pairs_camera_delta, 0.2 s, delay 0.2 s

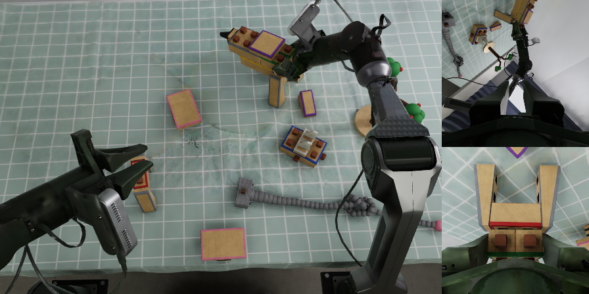R 153 -210 885, -50 -6 86, -58 76 -29, 63. L -118 17 547, 70 -41 58, -20 -90 -39, 20. Camera 856, 0 -38 -93

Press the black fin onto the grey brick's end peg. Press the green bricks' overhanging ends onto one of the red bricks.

R: position x=+0 y=+17 z=+29 rotation rx=-3.2 ry=+1.2 rz=-1.4 grip=-42 | L: grip=+1
